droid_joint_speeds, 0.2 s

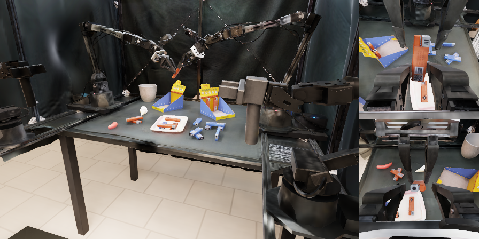R joints 0 -17 28 0 23 0, 3 -27 274, 0 82 -57, 100 -1 -1, 45. L joints 1 -11 28 1 19 -5, 3 7 250, -1 -81 -58, -100 -4 6, 24. Camera -979 -378 350, 89 33 -32, 35 -94 0

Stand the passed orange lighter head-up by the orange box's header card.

[0.00, 0.00, 0.00, 0.00, 0.00, 0.00, 0.98, 0.02, 0.00, 0.00, -0.04, 0.00, 0.04, 1.00]
